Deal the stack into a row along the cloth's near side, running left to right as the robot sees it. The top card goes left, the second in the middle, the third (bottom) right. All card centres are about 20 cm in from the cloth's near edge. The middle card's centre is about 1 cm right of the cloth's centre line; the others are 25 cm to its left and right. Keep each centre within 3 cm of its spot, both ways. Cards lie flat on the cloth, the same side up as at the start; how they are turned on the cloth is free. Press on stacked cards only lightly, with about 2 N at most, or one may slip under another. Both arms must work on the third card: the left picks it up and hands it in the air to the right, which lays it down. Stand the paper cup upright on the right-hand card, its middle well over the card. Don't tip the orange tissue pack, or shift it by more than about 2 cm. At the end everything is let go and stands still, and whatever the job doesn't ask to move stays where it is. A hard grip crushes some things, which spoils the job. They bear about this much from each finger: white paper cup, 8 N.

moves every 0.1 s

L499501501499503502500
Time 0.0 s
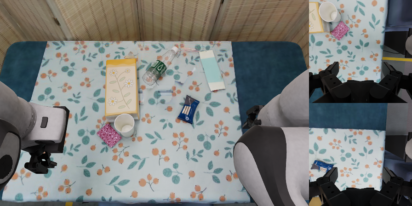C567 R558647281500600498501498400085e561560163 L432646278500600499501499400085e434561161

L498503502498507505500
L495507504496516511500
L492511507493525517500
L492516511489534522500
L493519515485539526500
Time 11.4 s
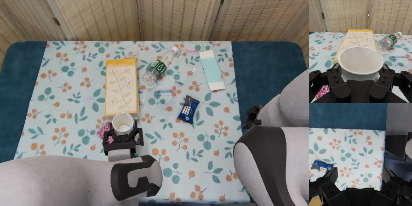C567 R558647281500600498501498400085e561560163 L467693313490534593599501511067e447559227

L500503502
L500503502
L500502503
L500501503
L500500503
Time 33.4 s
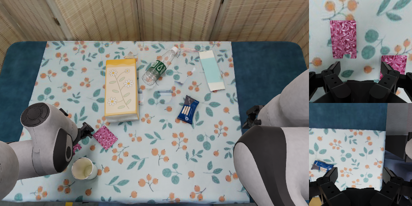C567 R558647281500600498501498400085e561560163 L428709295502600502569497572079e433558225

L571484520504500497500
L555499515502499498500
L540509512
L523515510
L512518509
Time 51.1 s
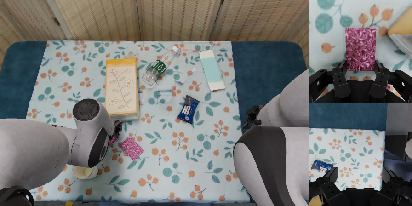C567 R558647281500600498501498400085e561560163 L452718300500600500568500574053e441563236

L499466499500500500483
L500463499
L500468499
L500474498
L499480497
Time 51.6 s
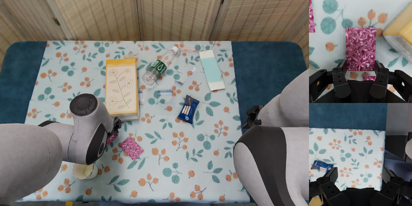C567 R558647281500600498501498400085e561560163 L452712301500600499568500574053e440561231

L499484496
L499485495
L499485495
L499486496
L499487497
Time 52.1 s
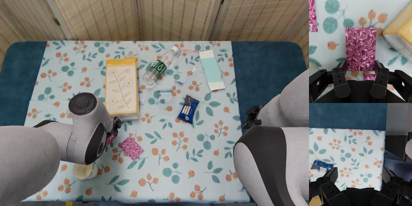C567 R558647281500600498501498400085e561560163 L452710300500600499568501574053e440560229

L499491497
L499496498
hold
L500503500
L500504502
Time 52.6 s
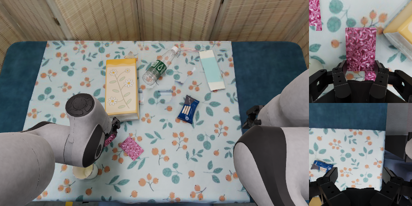C567 R558647281500600498501498400085e561560163 L452708299500600500568500574053e439558226

L500503503
L500503503
L500503503
L500503503
L500503503
L500503503
L504502498
L507500492
L518494477500505500490
L528489462500510500490
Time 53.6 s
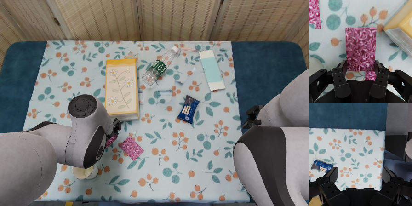C567 R558647281500600498501498400085e561560163 L454709297500600499569501572053e440558225

L536485454501526499490
L540479452501540499490
L533478463502551498490
L525479474502556498490
L518482482501557499490
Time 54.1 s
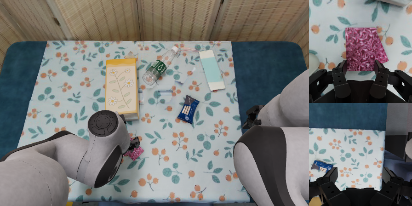C567 R558647281500600498501498400085e561560163 L467705286500600499596501527053e442556217

L516486486500558499490
R496504501500500502493 L517488487500558499490
R491508503500500504493 L519489488500559499490
R478521507500499511493 L523488491500559499490
R466532513501499517500 L526487495500559499490
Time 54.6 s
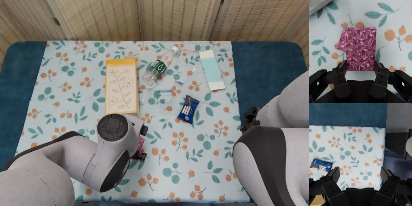C567 R556649281496600498500498400078e561560165 L474704284500600500589500455053e443555215

R452546519501498525500 L530487501500558500490
R445556523500497529500 L533487506500558500490
R441562525500497531500 L535489511499556500490
R440565526499497531500 L536492515499554500490
R441566527499498530500 L532496516499547500490
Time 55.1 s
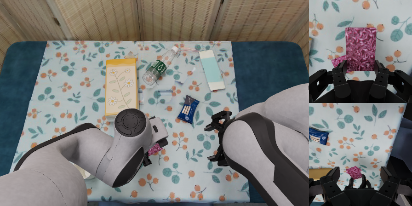C567 R536665285461592498504500400078e567555178 L484700287500600501544501410053e444555215

R443566527499498529500 L529499516498540500490
R448566525500498522500 L522502512498529501490
R452564525500498516500 L517502508498521501490
R459557522500498508500 L511502504498513501490
R464550518500499503500 L508501501498508500490
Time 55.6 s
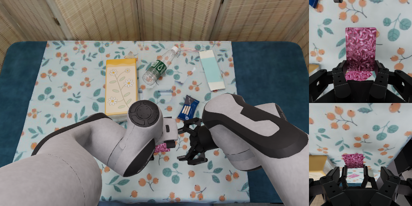C567 R513688289433574495506499400078e560554211 L491700292500600501510501401053e447557220

R473538515 L505499499499506500490
R478529512 L504499499499504500490
R484520510 L504498499499504500490
R488515509 L504498499499503500490
R493511508 L503498499
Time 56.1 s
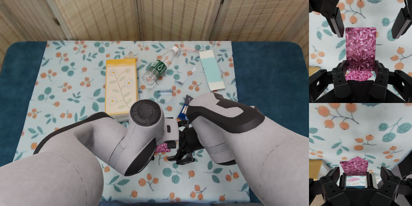C567 R506696290433574494506498400078e552556222 L492700292499600500507500400053e447557220

R496508508 L502499499
R497507508
R497506508
R497506507
R498506507
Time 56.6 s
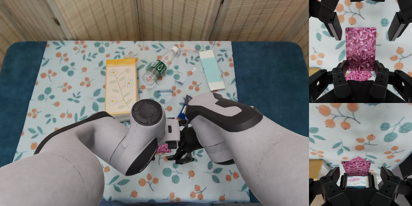C567 R506697291433574495506499400078e551557223 L492699292499600500505500400053e448557220

R498506505
R498505504
R499504502
hold
hold
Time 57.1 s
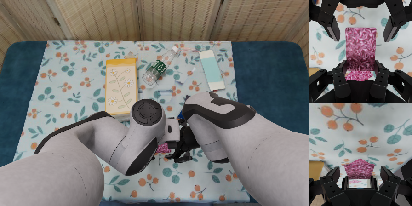C567 R505699292434575495506499400078e550558225 L492699292499600500506500400053e448557220

R501498500
R500497500
R500497500
R500497499
R501498499
R501498499
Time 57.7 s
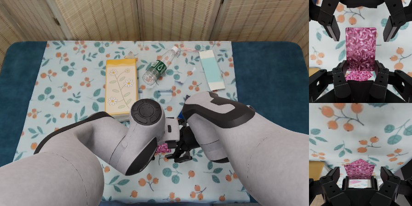C567 R505699292434575495506499400078e550558225 L492699292500600500506500400053e447557220

R501498499
R501498499
R500498499500500500474
R500498499500500500474
R501498499500500500475
R501498499500500500491
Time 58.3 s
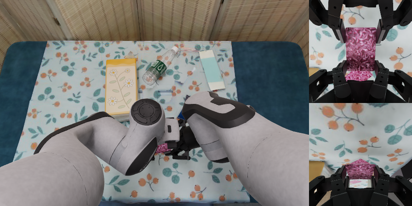C567 R505699292434575495506499400053e550558225 L492700292500600500506500400053e448557220

R500498498
R500498498
R500498498
R500498498
R500498498
R500498499
R500498499
R500498499 L500499501500500500533
R500498499 L500499501500500500533
R500498499 L500499501500500500533
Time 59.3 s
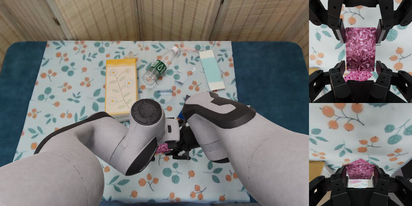C567 R505698292434575496506500400053e550557225 L492700292500600500506500400067e447557220

L500499501500500500524
R506502499500500500483 L496494500500500499512
R512506499499500499483 L492488500
R528511501499500498483 L474481495501501491500
R542516503 L457473490501501483500
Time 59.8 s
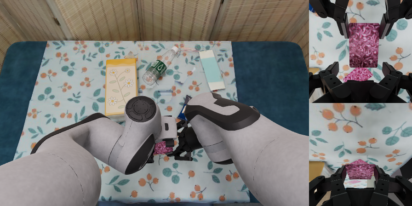C567 R508698292434575496506500400053e551557224 L491698293506600498506498400085e446557218

R559523505500500498490 L434470481502501472500
R570530505500499498490 L415469473504500465500
R570536505 L407471467505499460500e442489431
R566541505499498498490 L406472462504499454500e442494440
R554540506498498498490 L407475459504500449500e447498459
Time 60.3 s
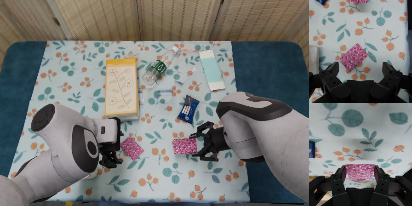C567 R531705293436577499504501400053e555559229 L464692286542591499505497400085e434553205

R544538508498497498490 L409476461504499446500e456501487
R529534509498497498490 L414481465505499447500e468505525
R519531508498496499490 L419487471505498451500
R511528507499496499490 L433501481502498462500
R507525506499497500490 L446516488499501471500
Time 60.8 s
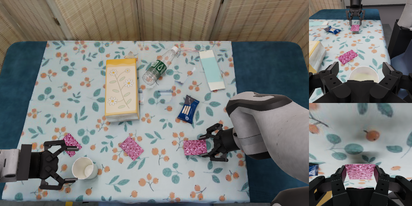C567 R540712293438578497505500400053e555562237 L434682272587548511510505401085e422555209

R506521506 L464527494496505481500
R504517507 L477531495495506487500
R504515508 L489525497495506493500
R503513508 L497514498496504496500
R503513508 L501504499497503497500
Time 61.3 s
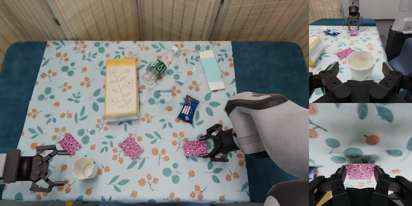C567 R541713293438579496506500400053e554564239 L425691271593536507507502400085e419565236

R503513507 L502497499498501498500
R504513506 L502495498
R503513503 L502495497
R502511500 L502496497
R501507498 L501497497
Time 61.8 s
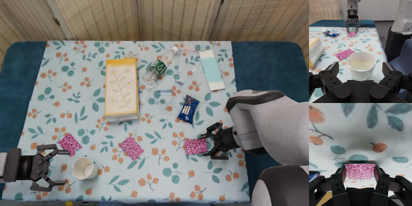C567 R541716296437578496506500400053e553566243 L426690271594535506506502400085e419565237

R499502498 L500498497
R499501498 L500499497
R499501498 L500499497
R499501498 L500499497
R499501498 L500499497
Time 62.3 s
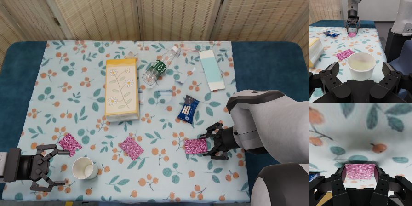C567 R541716296437578496506500400053e553566243 L426690271594534506506500400085e419565237

R499501498 L500499498
R499501498 L500499498
R499501498 L501499498
R499501498 L501499498
R499501498 L501499498
R499501498500500499523 L502505498
R499501498500500499523 L504510499
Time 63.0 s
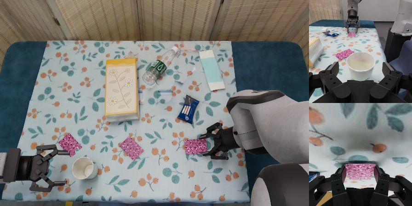C567 R541717296437578496506500400057e553566243 L426690271594534506506500400085e419565237

R499501498500500499523 L507522499
R500500498500500499514 L509534500
R505492500 L512543502
R510485501 L514549504
R522467501 L516543505
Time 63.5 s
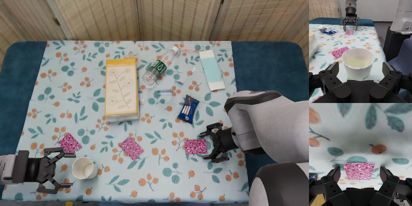C567 R541717295438578495507499400076e553566242 L430697269594534504505498400085e419568242

R534450501 L516535506
R543430502 L515525508
R546416502501502503500 L516517509503499501500
R540418500501502504500 L515513509503499501500
R535425497500503504500 L516511508503498501500
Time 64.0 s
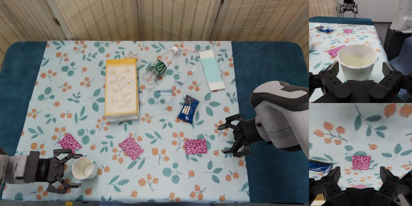C567 R557699298440580496508501400076e561559231 L435701270594533503504497400085e420571247

R524444494499502504500 L512511507503498501500
R516460493498501503500 L509510506503498501500
R509475492498500502500 L506510506503498501500
R505484492497500501500 L504510507503497502500
R504488492496500501500 L504510507503497502482
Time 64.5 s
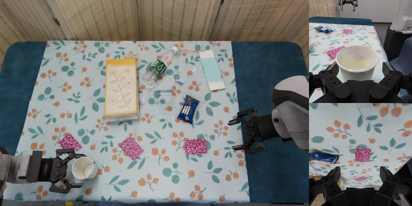C567 R562690298438579498507503400076e565556222 L436702270594533503504497400085e421571247

R503488492496500501500 L505510507503497502482
R503488493497500501500 L505508505503499501483
R504488493497500501500 L504506502
R504488495 L501504501
R503490496 L499504501
